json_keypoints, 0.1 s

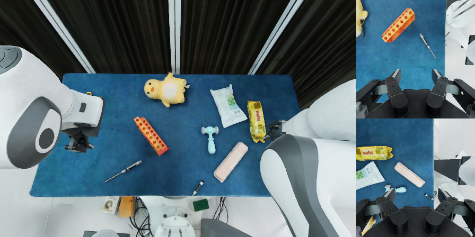R 326 -253 302, -2 -1 -100, -100 1 2, 85. L 355 263 293, 0 0 -100, -100 -1 0, 63. Camera 197 5 833, 39 1 -92, 6 -100 2
{"right": {"points": [328.0, -252.2, 421.6, 378.1, -253.4, 300.6, 273.2, -252.5, 302.6]}, "left": {"points": [355.1, 263.8, 412.9, 313.7, 263.2, 293.0, 396.3, 263.8, 292.9]}}

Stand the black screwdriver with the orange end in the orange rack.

{"left": {"points": [398.2, 292.0, 386.7, 358.7, 291.9, 266.8, 436.7, 289.7, 266.5]}}
